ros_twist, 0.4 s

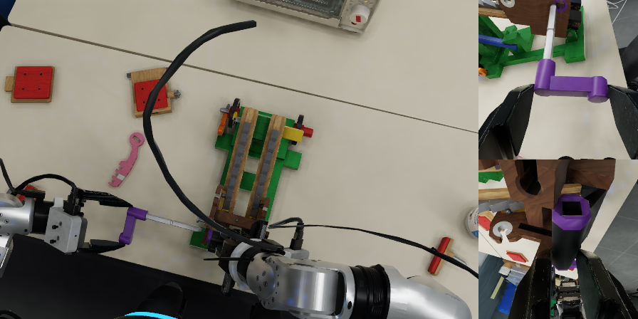R 195 -4 140, 26 49 -83, -96 3 -29, 17. L 186 159 90, 16 -88 -44, -95 -1 -32, 59. Camera 143 -40 808, 25 6 -97, 23 -97 0

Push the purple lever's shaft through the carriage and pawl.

right_twist: {linear: {x: 0.000, y: 0.000, z: 0.000}, angular: {x: 0.00, y: 0.00, z: 0.00}}
right_gripper: {position: 0.000}
left_twist: {linear: {x: -0.005, y: -0.008, z: -0.004}, angular: {x: 0.03, y: 0.01, z: -0.04}}
left_gripper: {position: 0.019}
